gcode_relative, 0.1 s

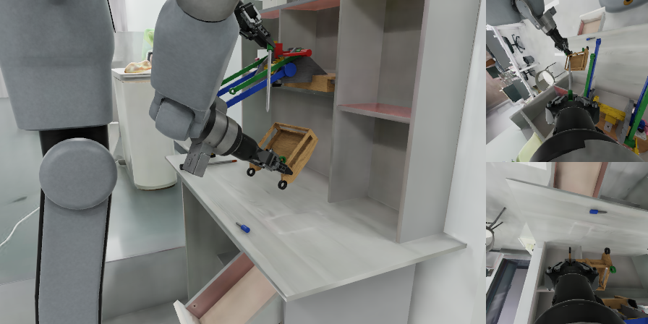R 422 -213 158, 84 15 -53, -19 98 -2, 6. L 472 -26 427, 45 -59 -67, 14 79 -60, 15. Camera 25 -881 410, 38 88 -28, 92 -40 0

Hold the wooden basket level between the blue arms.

T1 G91 G1 X4.2 Y-1.3 Z1.5 A-3.5 B-2.4 C0.8 S0.0
T2 G91 G1 X0.0 Y0.0 Z0.0 A0.0 B0.0 C0.0 S0.0
